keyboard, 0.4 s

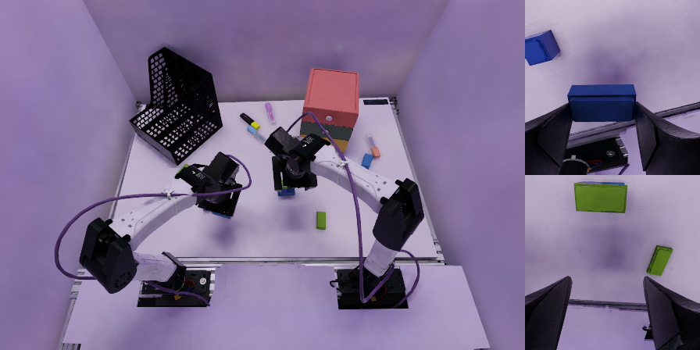R 76 803 440, -2 94 34, 100 0 7, 74. L -150 846 385, 11 94 31, 95 -2 -31, 62. Camera 952, -2 86 52, 100 2 0

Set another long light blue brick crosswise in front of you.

L> d34 f32 s15 q7 x13
